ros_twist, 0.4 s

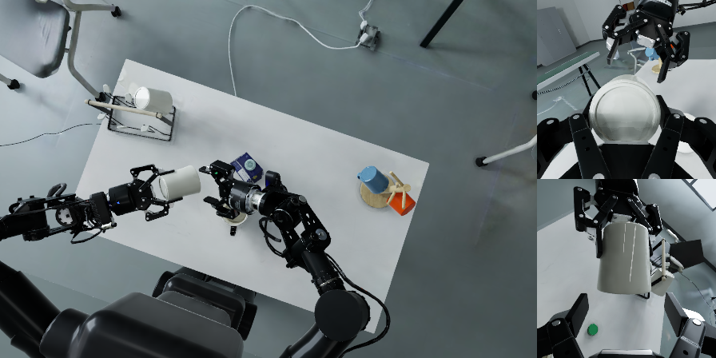R 387 67 282, -2 87 -48, 79 31 53, 86. L 362 132 279, 57 -81 -15, -81 -52 -25, 72. Camera 397 -110 1208, 6 2 -100, 32 -95 0

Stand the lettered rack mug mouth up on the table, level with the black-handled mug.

right_twist: {linear: {x: -0.003, y: 0.093, z: -0.052}, angular: {x: 0.00, y: 0.00, z: 0.00}}
right_gripper: {position: 0.087}
left_twist: {linear: {x: 0.000, y: 0.001, z: -0.001}, angular: {x: 0.00, y: 0.00, z: 0.00}}
left_gripper: {position: 0.056}
